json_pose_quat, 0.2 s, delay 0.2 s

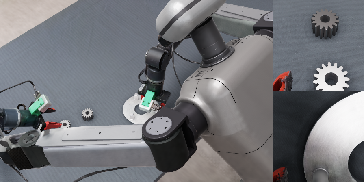R 275 -42 47, -6 16 -99, 95 31 -1, 59. L 475 246 82, -25 -79 -56, -95 31 0, 59. Camera -291 652 1247, 43 -46 -78, -73 -68 0
{"right": {"position": [0.275, -0.042, 0.047], "rotation": [0.070, -0.585, -0.807, -0.047], "gripper": 0.059}, "left": {"position": [0.475, 0.246, 0.082], "rotation": [0.378, 0.520, -0.714, 0.276], "gripper": 0.059}}

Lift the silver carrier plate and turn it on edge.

{"right": {"position": [0.275, -0.042, 0.036], "rotation": [0.071, -0.585, -0.807, -0.047], "gripper": 0.060}, "left": {"rotation": [0.378, 0.520, -0.714, 0.277], "gripper": 0.060}}
